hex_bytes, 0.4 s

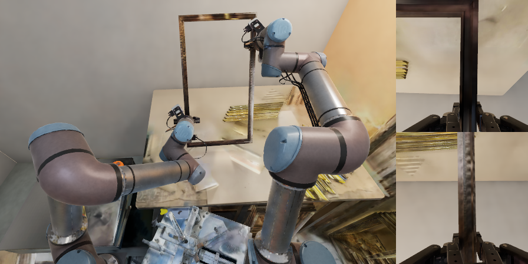R 271 426 940, -3 56 83, -100 -1 -3, 27. L -72 715 729, -2 56 83, -100 2 -4, 27. Camera 940, -1 75 66, 100 2 0

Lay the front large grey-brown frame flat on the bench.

8E58618927F58C3800FF98D48677878168B5806FF9
